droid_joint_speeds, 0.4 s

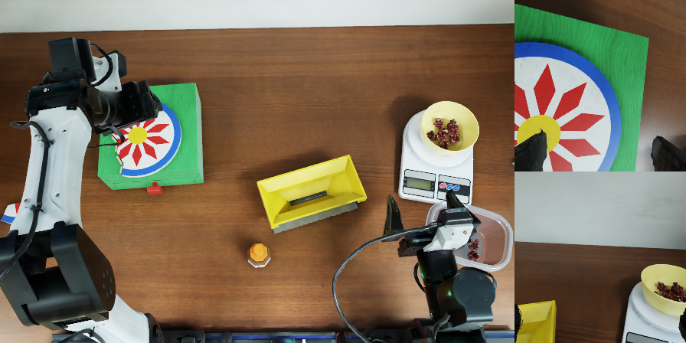R joints 1 0 2 -6 -3 0, 243 -233 191, 99 7 -7, 7 -100 0, 95. L joints 9 102 88 -51 19 -7, 431 268 183, 45 -26 -85, 15 -92 36, 70. Camera 28 40 906, 35 1 -94, -1 -100 -1

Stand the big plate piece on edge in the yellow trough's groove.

[0.00, 0.00, 0.00, 0.00, 0.00, 0.00, 0.00, -0.20, 1.09, 1.79, -1.11, -0.31, 0.72, 0.26]
